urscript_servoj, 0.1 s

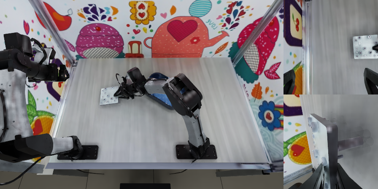R joints 42 123 74 2 -42 57, 308 119 58, -5 84 -54, 0 -54 -84, 18. L joints 13 76 97 -85 7 11, 269 342 307, 46 -1 -89, 0 -100 1, 98. Camera -127 -36 838, 49 1 -87, 0 -100 -1
servoj([0.7248, 2.1425, 1.2970, 0.0407, -0.7311, 1.0006]) # right
rq_move(208) # right
servoj([0.2286, 1.3318, 1.7001, -1.4777, 0.1147, 0.2002]) # left
rq_move(0) # left

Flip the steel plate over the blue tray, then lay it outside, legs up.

servoj([0.7241, 2.1310, 1.3159, 0.0409, -0.7591, 0.9955]) # right
rq_move(255) # right
